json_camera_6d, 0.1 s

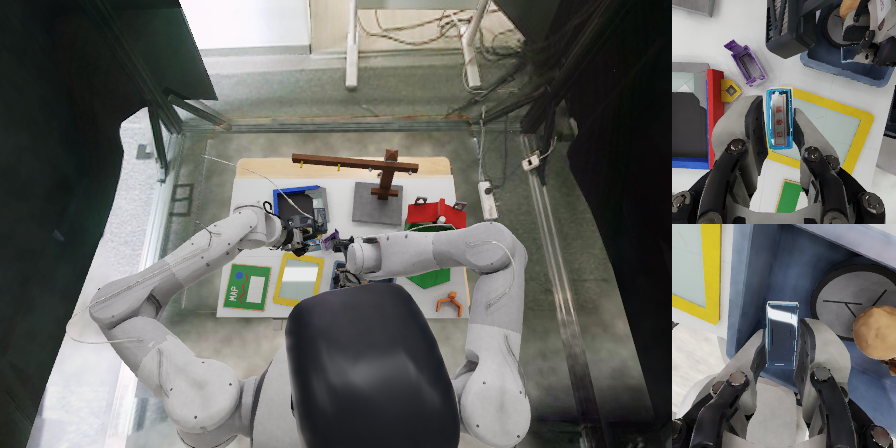R 23 192 1204, -25 42 87, 96 -2 29, 20. L -68 56 1123, 58 21 79, 16 92 -37, 19. Camera 1239, -1 -39 -92
{"right": {"position": [0.023, 0.192, 1.204], "rotation": [-0.137, -0.908, 0.397, 0.958, -0.019, 0.288], "gripper": 0.020}, "left": {"position": [-0.068, 0.056, 1.123], "rotation": [0.798, -0.336, -0.500, 0.158, 0.917, -0.365], "gripper": 0.019}}

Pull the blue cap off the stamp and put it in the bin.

{"right": {"position": [0.025, 0.196, 1.211], "rotation": [-0.137, -0.907, 0.398, 0.958, -0.020, 0.285], "gripper": 0.000}, "left": {"position": [-0.069, 0.055, 1.124], "rotation": [0.803, -0.343, -0.487, 0.162, 0.912, -0.376], "gripper": 0.001}}
